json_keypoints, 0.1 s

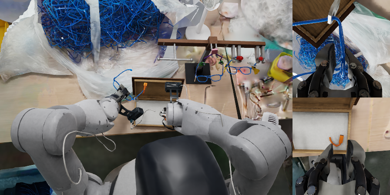R 362 -64 113, 37 0 -93, 0 -100 1, 26. L 431 160 150, 67 -22 -71, -41 69 -60, 17. Camera 45 54 1144, 34 0 -94, 2 -100 0
{"right": {"points": [316.9, -64.0, 224.6, 361.8, -41.4, 113.2, 362.0, -87.5, 113.5]}, "left": {"points": [350.1, 186.7, 234.4, 423.5, 172.8, 138.7, 438.4, 147.8, 160.7]}}

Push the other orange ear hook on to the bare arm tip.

{"right": {"points": [320.6, -53.5, 218.3, 361.9, -39.4, 104.1, 358.9, -86.2, 106.9]}, "left": {"points": [350.0, 186.7, 234.3, 426.7, 167.1, 143.6, 434.9, 153.4, 155.6]}}
